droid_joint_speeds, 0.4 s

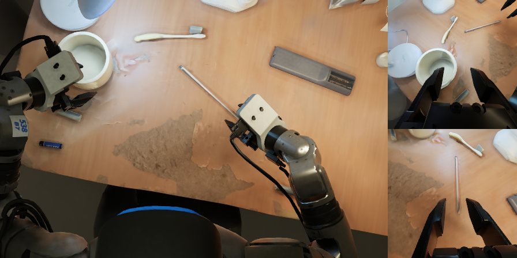R joints 1 -41 3 -32 18 46 37, 221 -138 50, 46 53 -71, 74 -67 -3, 37. L joints -26 49 0 -18 0 52 -72, 280 145 99, 30 -61 -74, -89 -46 2, 51. Camera 151 3 852, 5 -7 -100, -1 -100 7

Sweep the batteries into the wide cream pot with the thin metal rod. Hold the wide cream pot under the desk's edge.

[0.02, -0.01, -0.01, 0.00, 0.00, -0.03, 0.00, 0.56, -0.01, 0.00, 0.00, 0.01, 0.01, 0.00, -0.01, 0.39]
